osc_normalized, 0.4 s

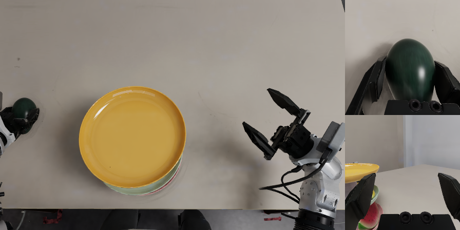R 294 -192 218, 54 77 35, 82 -57 -2, 81. L 338 352 32, 80 -2 -60, -2 -100 1, 57. Camera 89 -42 685, 37 2 -93, 6 -100 0

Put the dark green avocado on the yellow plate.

[0.000, 0.000, 0.000, 0.000, 0.000, 0.000, -1.00, -0.054, -0.236, 0.353, -0.102, -0.045, -0.321, -0.10]
